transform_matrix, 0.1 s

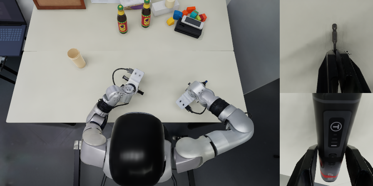R 274 -240 47, 17 -21 -96, 73 69 -2, 36. L 335 31 41, 67 -27 -69, -44 -89 -8, 3. Camera 38 8 808, 29 1 -96, 6 -100 1
right matrix: -0.668 0.726 0.166 0.274 0.696 0.688 -0.206 -0.240 -0.264 -0.022 -0.964 0.047; gripper: 0.036
left matrix: 0.593 -0.443 0.672 0.335 -0.356 -0.893 -0.274 0.031 0.722 -0.077 -0.688 0.041; gripper: 0.003

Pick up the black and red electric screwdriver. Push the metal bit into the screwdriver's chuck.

right matrix: -0.813 0.524 0.255 0.275 0.485 0.851 -0.202 -0.211 -0.323 -0.040 -0.946 0.057; gripper: 0.000
left matrix: 0.361 -0.531 0.767 0.339 -0.458 -0.817 -0.350 0.037 0.813 -0.224 -0.538 0.063; gripper: 0.000
